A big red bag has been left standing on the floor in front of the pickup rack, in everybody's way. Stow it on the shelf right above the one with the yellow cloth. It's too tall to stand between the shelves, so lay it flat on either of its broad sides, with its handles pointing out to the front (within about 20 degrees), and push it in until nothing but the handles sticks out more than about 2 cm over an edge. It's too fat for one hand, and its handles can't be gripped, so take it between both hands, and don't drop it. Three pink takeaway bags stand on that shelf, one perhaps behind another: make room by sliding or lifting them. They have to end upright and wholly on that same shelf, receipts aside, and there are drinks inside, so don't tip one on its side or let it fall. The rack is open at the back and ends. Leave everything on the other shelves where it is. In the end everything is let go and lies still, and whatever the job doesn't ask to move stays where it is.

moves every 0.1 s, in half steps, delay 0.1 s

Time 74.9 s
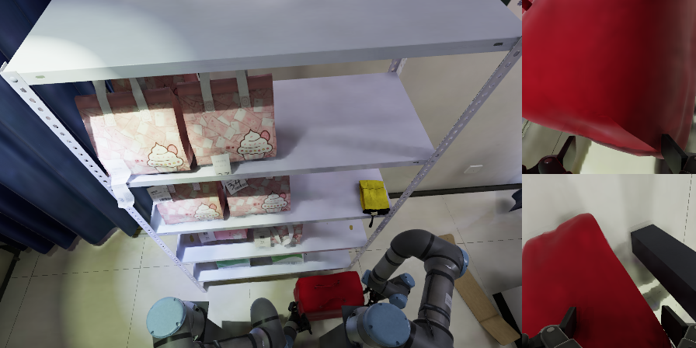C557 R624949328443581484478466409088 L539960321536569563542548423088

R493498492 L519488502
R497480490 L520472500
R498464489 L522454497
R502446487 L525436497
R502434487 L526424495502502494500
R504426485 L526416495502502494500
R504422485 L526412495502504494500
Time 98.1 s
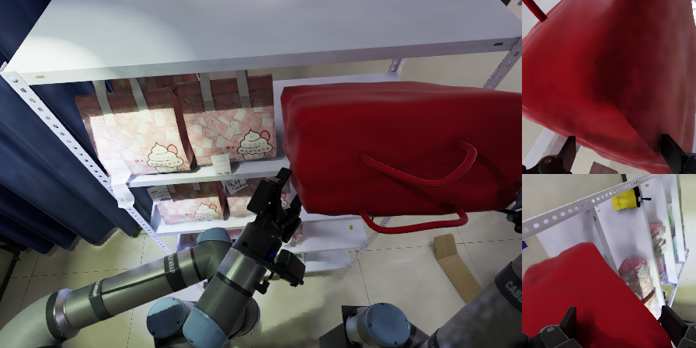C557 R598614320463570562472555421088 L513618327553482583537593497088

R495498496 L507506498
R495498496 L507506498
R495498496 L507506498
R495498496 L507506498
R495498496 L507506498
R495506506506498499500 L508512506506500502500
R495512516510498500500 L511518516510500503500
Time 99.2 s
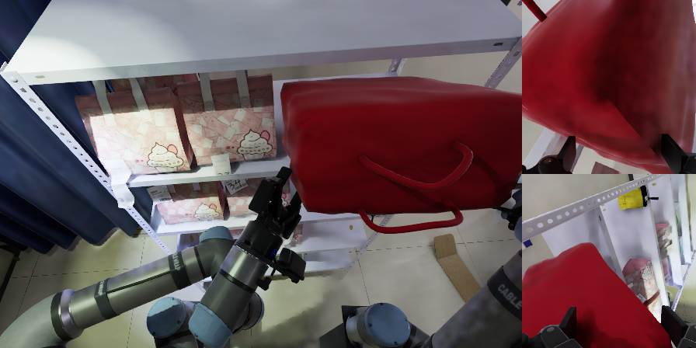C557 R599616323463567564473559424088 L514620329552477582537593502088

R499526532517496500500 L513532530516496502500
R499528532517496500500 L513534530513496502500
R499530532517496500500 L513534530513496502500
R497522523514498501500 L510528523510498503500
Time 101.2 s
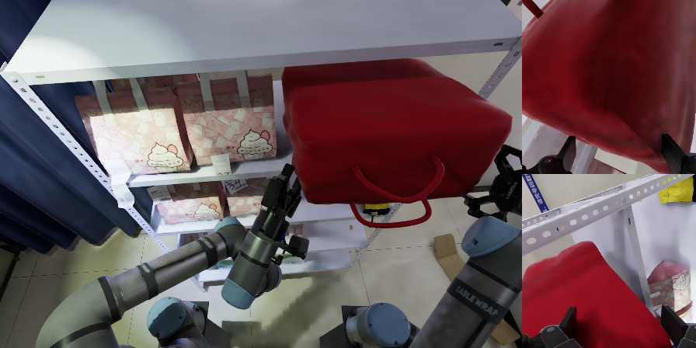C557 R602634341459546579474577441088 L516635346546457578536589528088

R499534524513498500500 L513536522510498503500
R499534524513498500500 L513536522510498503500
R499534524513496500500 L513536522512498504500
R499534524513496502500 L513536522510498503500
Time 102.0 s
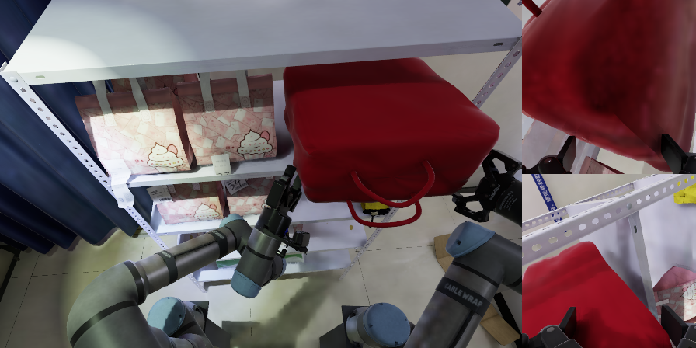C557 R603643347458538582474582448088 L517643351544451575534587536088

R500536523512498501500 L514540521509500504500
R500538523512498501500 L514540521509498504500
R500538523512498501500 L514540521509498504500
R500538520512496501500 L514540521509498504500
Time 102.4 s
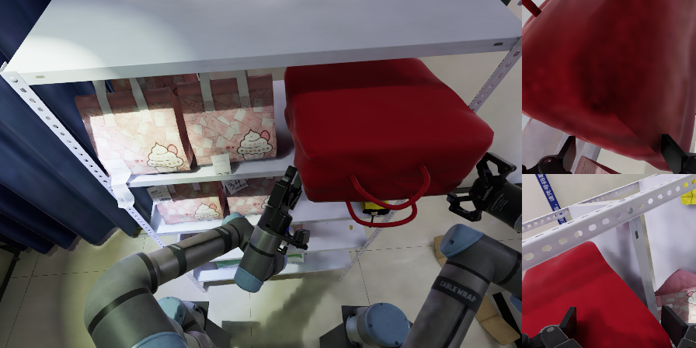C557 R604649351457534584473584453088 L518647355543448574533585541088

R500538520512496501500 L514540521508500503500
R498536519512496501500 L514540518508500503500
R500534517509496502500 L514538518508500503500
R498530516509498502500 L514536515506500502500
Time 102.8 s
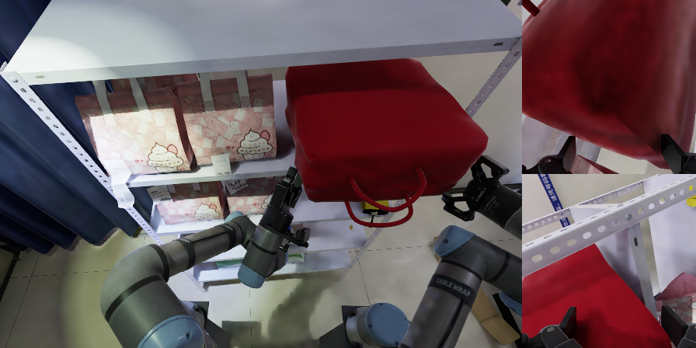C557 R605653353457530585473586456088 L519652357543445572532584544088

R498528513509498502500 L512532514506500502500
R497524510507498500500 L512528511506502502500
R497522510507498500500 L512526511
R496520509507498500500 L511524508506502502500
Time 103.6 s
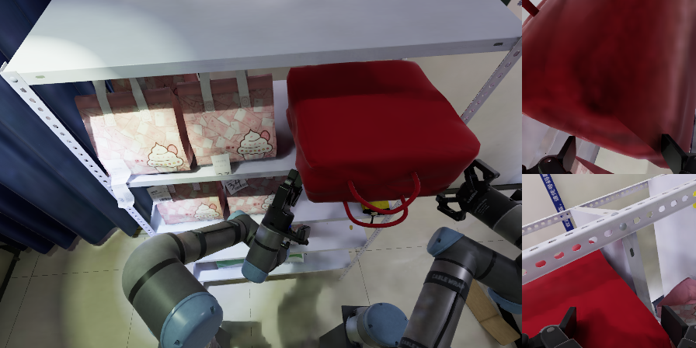C557 R606659357457526586473587459088 L520657360542442570532582548088

R495512504 L509516504503500502500
R495510504 L509514504
R496508502 L510512503
R496508502 L510512503
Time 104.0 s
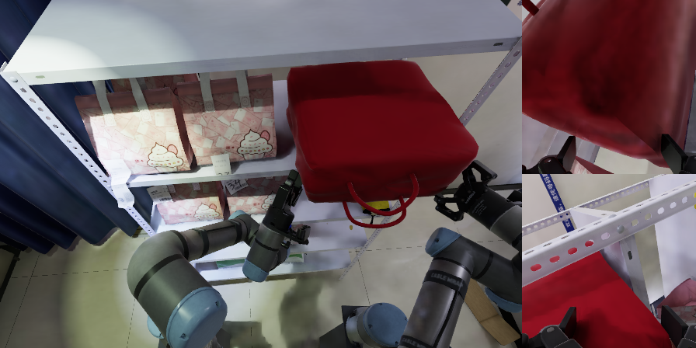C557 R606661357457525586472588460088 L520659361542442570532581549088

R496506502503498500500 L510512503
R494506501 L509510502
R494506501 L509510502
R494504501504498501500 L509510502
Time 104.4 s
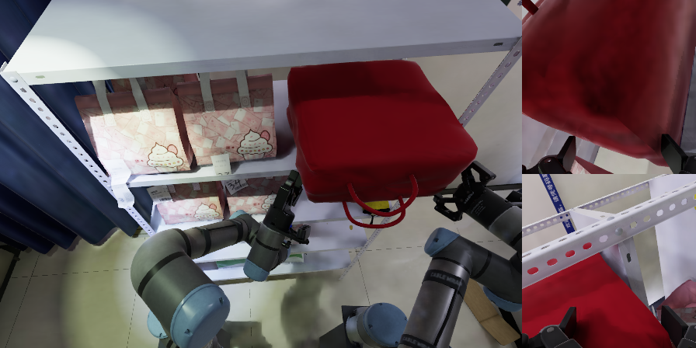C557 R607662358457525587472588461088 L520660361542441569531581549088

R494504501 L509510502502502501500
R494504501 L509510502
R494504501 L509510502
R494506501 L509510502
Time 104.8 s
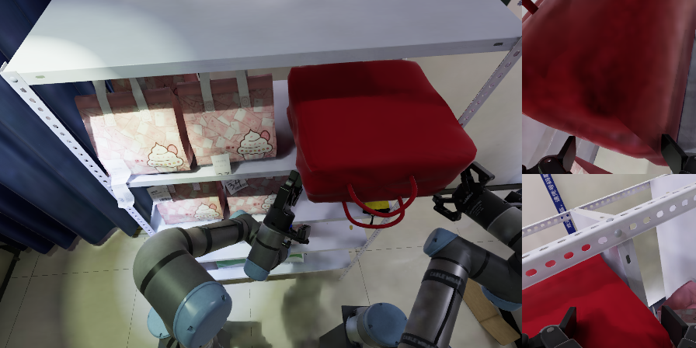C557 R607663358457524587472588462088 L521661362542441569532581550088

R494506501 L509510502
R494506501 L509510502
R494506501503496500500 L509510502
R494504501 L509508502
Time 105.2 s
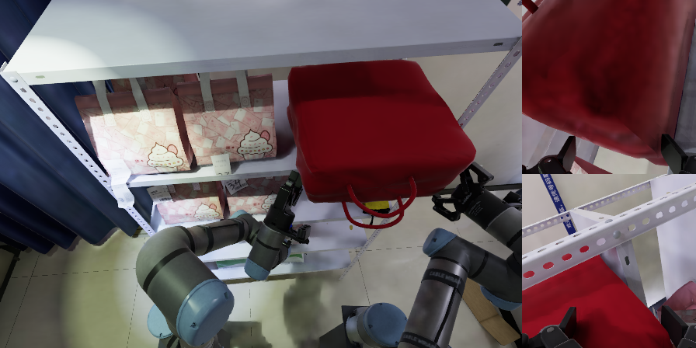C557 R607664359457524587472588462088 L521662362542441569532580550088

R493502500 L508506499
R494500498 L508504499
R494498498 L508504499
R492498497 L508504499
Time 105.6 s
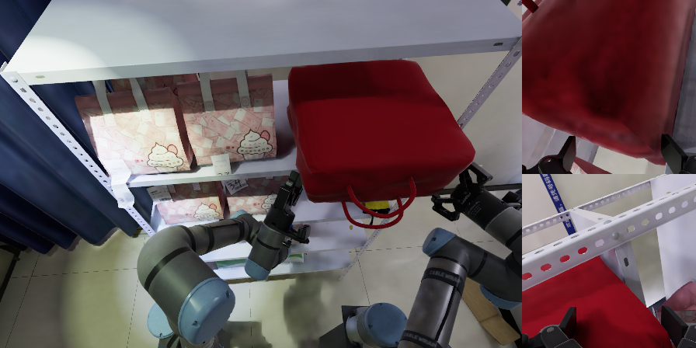C557 R607665359456523587472588462088 L521662363541441569532580550088

R494496495 L508504499
R494496495 L508502499
R494496495 L508502499
R494496495 L507502498
R500498497 L501504498
R506500499 L496506499
R514504498 L488510496500502503500
R522508497 L480512493
R530512490 L472514484
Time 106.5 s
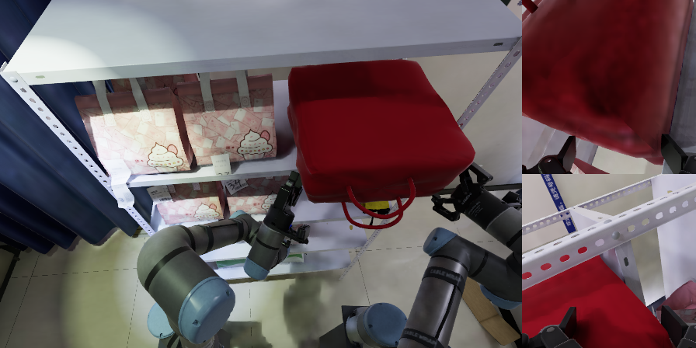C557 R608665359455523586473589463088 L520663363543441569531581550088

R535514484 L468516476
R536516479 L467518470
R533514477 L470518470497500500500
R527510475500502497500 L479516464493500502500
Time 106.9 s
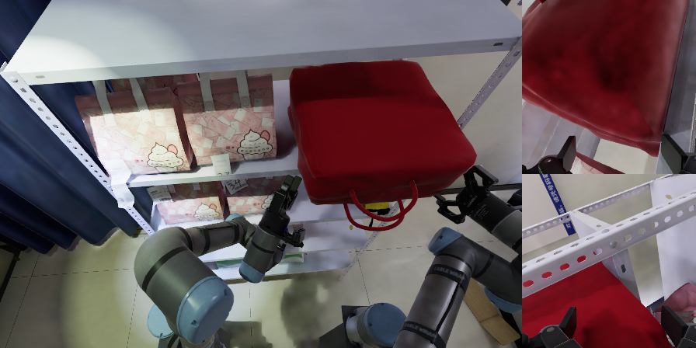C557 R612667357455523586473589463088 L517665360543441569531581550088

R520504470501502496500 L487512460490500503500
R515500466502502494500 L494512455486500505500
R512496464502502494500 L498510453486500505500
R511494463500502493500 L499510452484500505500
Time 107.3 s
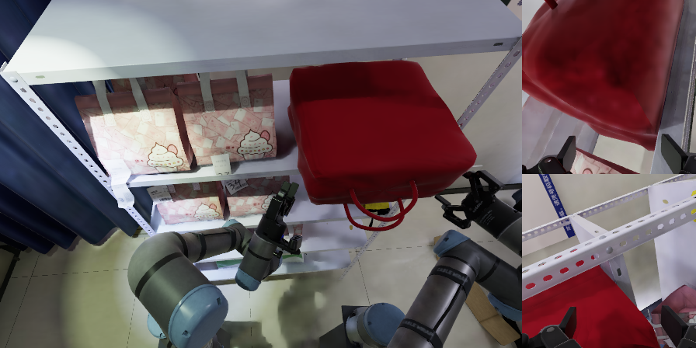C557 R614667354456523587474589463088 L515667356543444571530583547088

R511494463500502493500 L500510450484498505500
R509494464500502493500 L501510453484498505500
R504490465500502493500 L505508454482498507500
R499488464500502493500 L508504453482500507500
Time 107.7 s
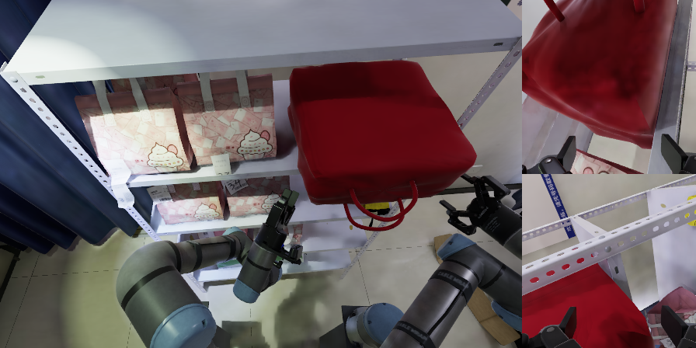C557 R615667350457524587476590463088 L516668351544450574528587542088

R495486464502502491500 L512502454481500508500
R492484464502502491500 L513500452481500508500
R491484463502502491500 L516500452481500508500
R491484466502502491500 L514500455483498510500
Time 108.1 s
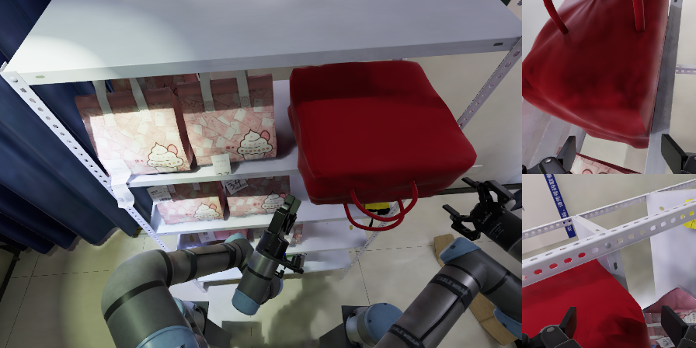C557 R614665345458525587479591464088 L517668345546459579524591534088

R487484468502500491500 L519496459483498510500
R483482467500500490500 L522490461483498510500
R479480469500498490500 L525486464483498510500
R477478467500498490500 L528484463480498510500
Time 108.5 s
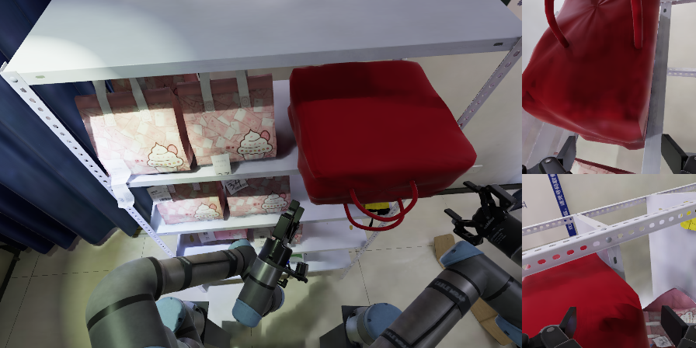C557 R613664342459526588482592464088 L520668341547465581521594528088

R476478469500498490500 L528482463480496510500
R479482471500498493500 L524484468483498510500
R477482475500496493500 L523480473484496508500
R474482478500494493500 L525476477486496509500
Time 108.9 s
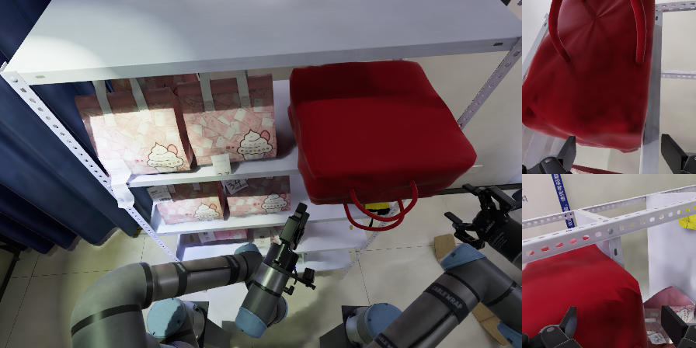C557 R610661339459528587486592464088 L523667337547474584516597521088

R472480481500492493500 L526472479487496508500
R469480481499492492500 L527468481486496509500
R469480481500492490500 L529466482486494509500
R468480483499492492500 L529466482486494509500
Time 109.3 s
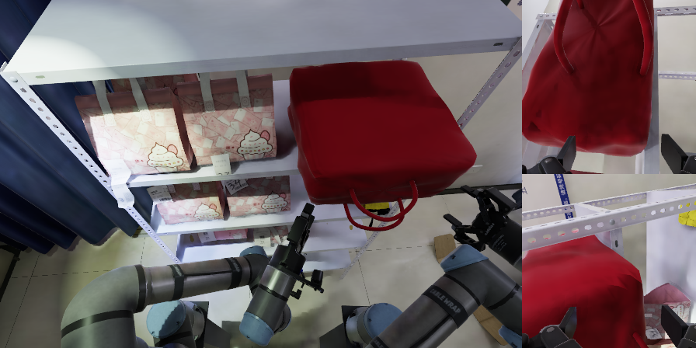C557 R607659336458529586490593463088 L527663334546482587511598514088

R469482484499492492500 L528466483487494508500
R471482485500492493500 L524466485488494506500
R472484487500492493500 L522468487490496507500
R474486488499492494500 L518470489491496506500
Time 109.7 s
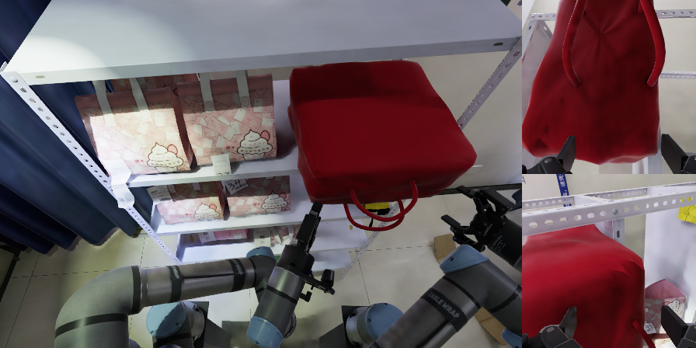C557 R603656334456531584494593463088 L530660332545489589507599509088

R478488489499492494500 L517472490491496506500
R480488490499492494500 L514476491494496505500
R482490491499494494500 L514478491494496505500
R483490492501494496500 L512480491495496504500
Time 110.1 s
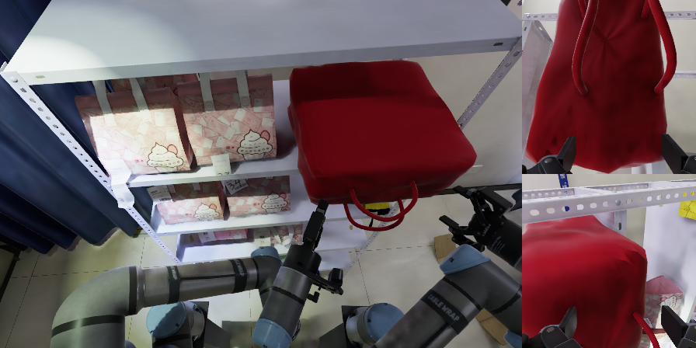C557 R601655333454532583497593463088 L533657332543493590505600506088

R483492492500494497500 L510482493495498504500
R485492494 L510484493
R488492493500496497500 L509484494496498502500
R489494494 L506486495
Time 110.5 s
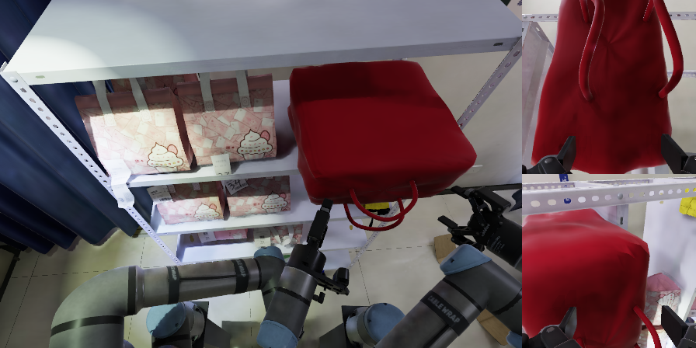C557 R599654333452532582499593462088 L534655331543495590503600504088

R489494494 L506486495496498502500
R491496496500498497500 L506488495
R491496496 L505490496
R491496496500496497500 L504490495
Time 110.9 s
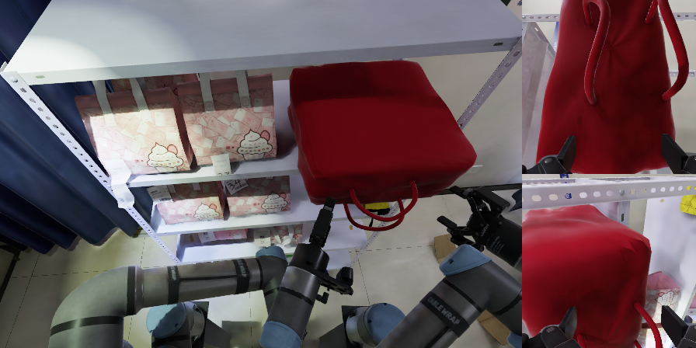C557 R598653332452533581500593462088 L535653331542497591502600503088

R494496495 L504490495497498500500
R494496495 L504490495
R495496496 L502490497
R495496496 L502492497
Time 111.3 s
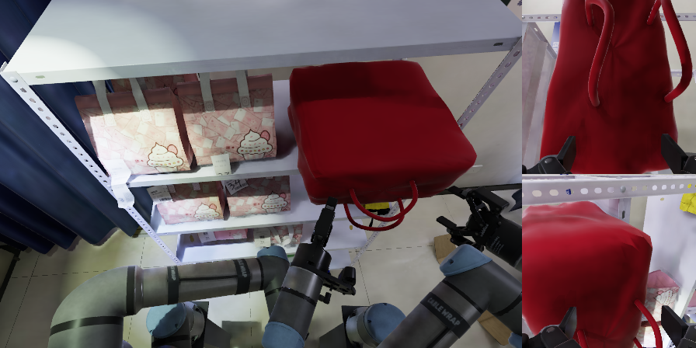C557 R597653332451533580501593462088 L536652330541498591501600502088

R494496498 L502494497499498502500
R494498498500498497500 L504494495
R492498497 L505494496498498503500
R494496495 L505492496
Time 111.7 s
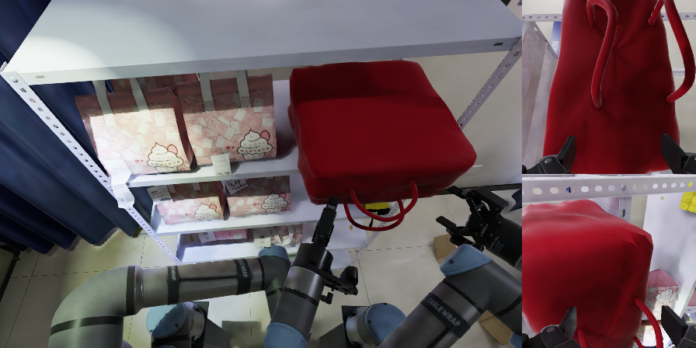C557 R597652331450534580502593462088 L536651330541499591501600501088

R494496495 L505492496
R495498496 L502494497
R495498496 L502496497
hold
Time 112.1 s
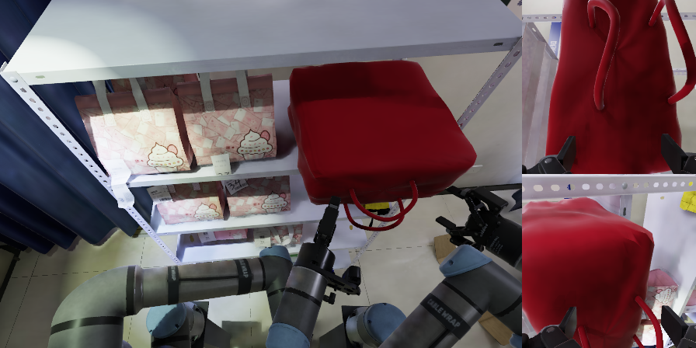C557 R596652331450534580503593462088 L537651330540500592500600501088

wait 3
R503496510500498500500 L500496510
R504494521 L503494522498498499500
R505494524 L502492527
R507492530500496500500 L503490535
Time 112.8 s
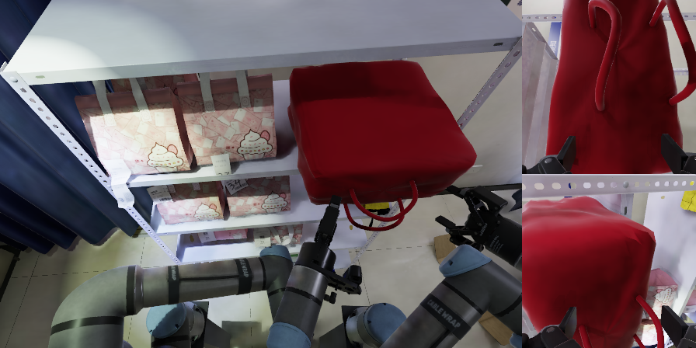C557 R596651332450534580503593462088 L537650331540500592500600500088

R508494536 L505490539
R508494536 L504490538500498500500
R505496539 L501492541
R503498542 L500494543
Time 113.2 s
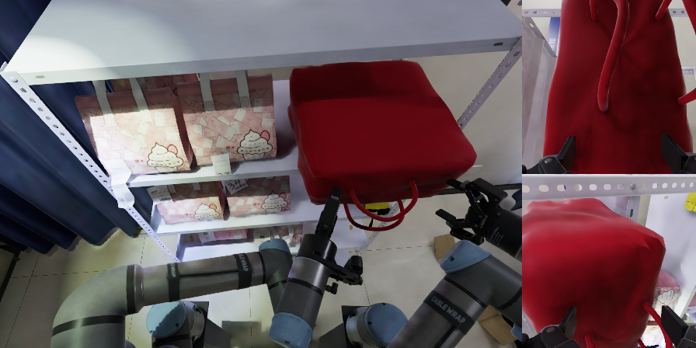C557 R596650335449534579504593462088 L538649335539500592500600500088

R499500544 L498496546
R497500548 L495498549
R495502549 L493496550
R497502538 L494498538
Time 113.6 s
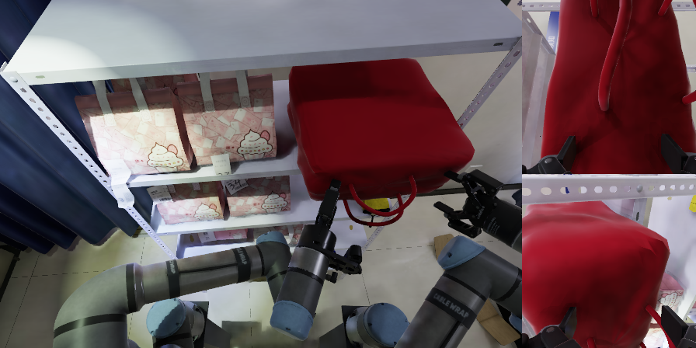C557 R596650340449534579504593462088 L538649340539500592500600500088

R497502538 L494500538
R497502538 L494500538
R496502542 L493500542
R495504546 L492500547
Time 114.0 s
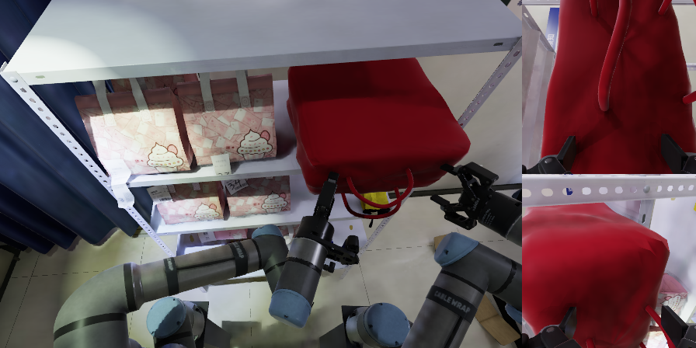C557 R596650346449534579504593462088 L537649345539500592500600500088

R495504549 L491500548
R495504549 L491502548
R495504549 L490502550
R496504542 L493502542
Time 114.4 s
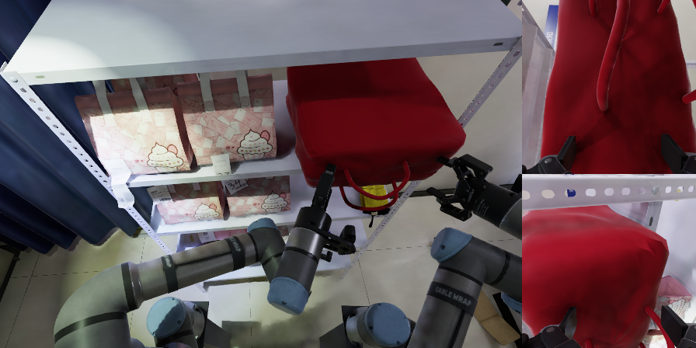C557 R595650351449534579504593462088 L536649351539500592500600500088

R495504544 L493500542
R495502544 L492500544
R495502546 L492500547
R494502548 L491500548
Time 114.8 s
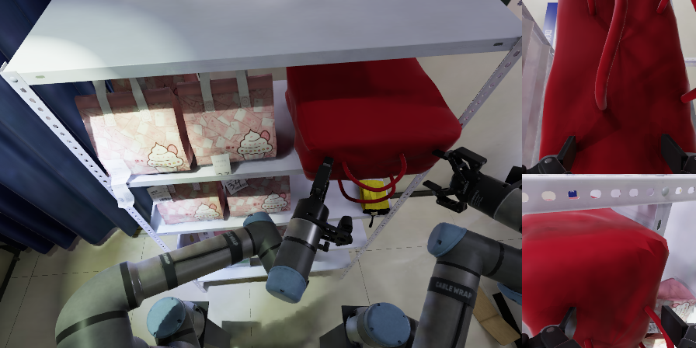C557 R594650356449534579504593462088 L536649356539500592500600500088

R495502549 L491500548
R495502549 L491500548
R495502549 L493500550
R495502546 L493500545
